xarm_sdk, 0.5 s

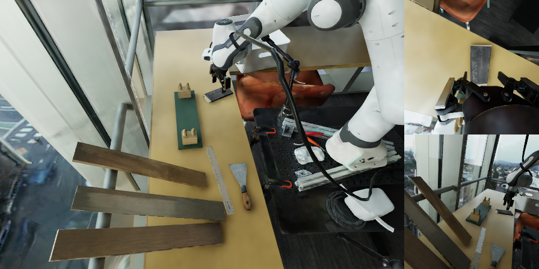R 506 -386 56, 0 0 -100, -52 85 0, 88. Camera 569 499 827, 2 -60 -80, -100 -3 0
arm.set_servo_cartesian([506.4, -386.1, 55.5, 179.9, 0.1, -148.6])
arm.set_gripper_position(846)

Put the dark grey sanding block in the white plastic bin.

arm.set_servo_cartesian([502.9, -390.5, 11.4, 179.8, -0.2, -149.0])
